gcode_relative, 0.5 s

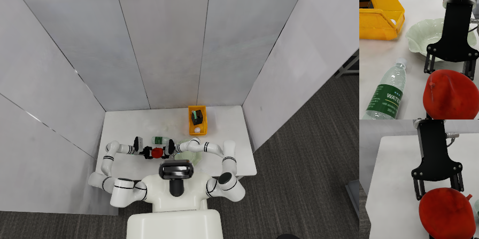R 304 104 79, 9 67 -74, 99 -9 4, 47. L 307 177 79, 9 -66 -75, -100 -9 -4, 47. Camera -120 -20 1400, 47 -1 -88, -4 -100 -1

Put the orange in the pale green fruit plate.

T1 G91 G1 X0.3 Y-66.2 Z14.8 A0.1 B-0.2 C0.1 S46.3
T2 G91 G1 X0.5 Y-66.4 Z14.2 A0.0 B0.0 C0.0 S45.5
